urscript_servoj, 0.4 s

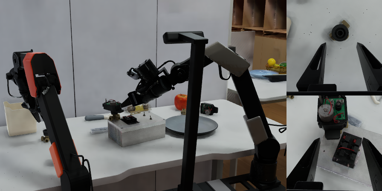R joints 63 113 -81 5 -29 20, 294 69 150, 75 41 -52, 48 -88 0, 62. L joints 13 130 -125 77 -20 73, 408 369 84, 17 -31 -94, -87 -49 0, 46. Camera -902 494 528, 89 -36 -26, -38 -93 0
servoj([1.1033, 1.9711, -1.4159, 0.0856, -0.5062, 0.3433]) # right
rq_move(86) # right
servoj([0.2285, 2.2705, -2.1736, 1.3501, -0.3560, 1.2757]) # left
rq_move(130) # left

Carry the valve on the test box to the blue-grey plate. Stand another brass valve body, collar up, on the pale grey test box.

servoj([1.0728, 2.0314, -1.3912, -0.0130, -0.4652, 0.3226]) # right
rq_move(85) # right
rq_move(127) # left
